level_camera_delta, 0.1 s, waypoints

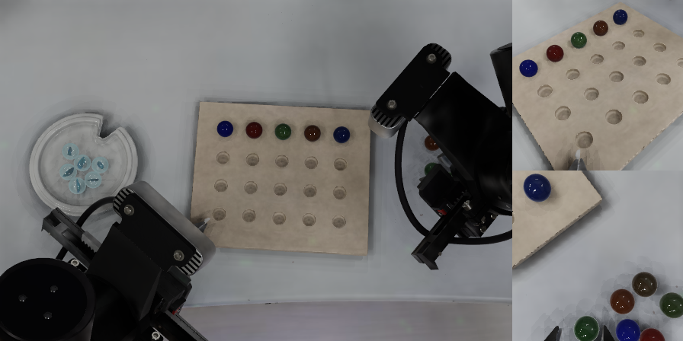R 142 669 209, -32 90 28, 65 -1 76, 22. L -56 675 160, 57 47 67, 76 1 -65, 0. Camera 691, -1 95 30, 100 1 0

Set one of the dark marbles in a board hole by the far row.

R498506501499502499499 L500504498498500501500
